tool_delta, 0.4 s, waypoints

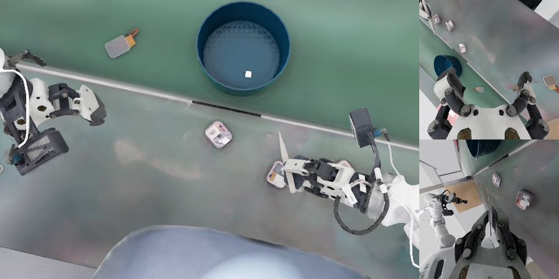R 135 880 131, -82 43 38, 35 89 -28, 7. L -217 803 171, 48 82 -30, -84 33 -44, 120. Camera 983, 0 98 20, 100 0 0

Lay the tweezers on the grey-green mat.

R462534462488490498499 L501500501500501499501
